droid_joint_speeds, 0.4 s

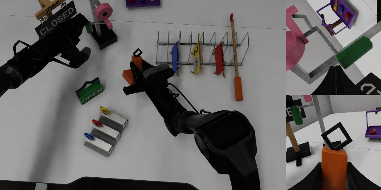R joints 32 130 -58 -3 -60 12, 463 -5 127, 82 57 -11, 54 -82 -20, 25. L joints -8 114 -72 45 -23 84, 550 160 209, 85 -41 -35, -5 59 -81, 0. Camera 4 -54 954, 40 3 -92, 7 -100 0

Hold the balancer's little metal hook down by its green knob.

[-0.14, 0.52, -0.86, -0.68, -0.12, 0.13, 1.00, 0.00, 0.00, 0.00, 0.02, -0.01, -0.01, 1.00]
